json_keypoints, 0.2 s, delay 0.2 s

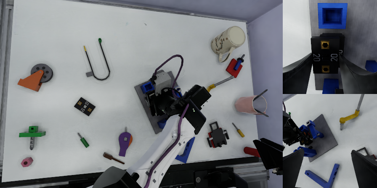R 198 -297 267, 91 18 -38, -3 -86 -50, 82. L 344 -5 65, 44 23 -87, 42 -91 -3, 46. Camera 297 199 700, 12 -23 -97, -2 -97 23
{"right": {"points": [89.0, -318.8, 312.7, 199.5, -252.4, 292.9, 196.1, -340.9, 241.6]}, "left": {"points": [291.4, -32.9, 169.5, 357.8, -35.5, 64.2, 330.3, 24.6, 66.2]}}

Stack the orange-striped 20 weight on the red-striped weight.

{"right": {"points": [89.0, -318.8, 312.8, 199.4, -252.2, 293.1, 196.2, -340.7, 241.7]}, "left": {"points": [289.7, -39.0, 175.6, 350.2, -23.5, 72.6, 341.6, -4.5, 72.5]}}
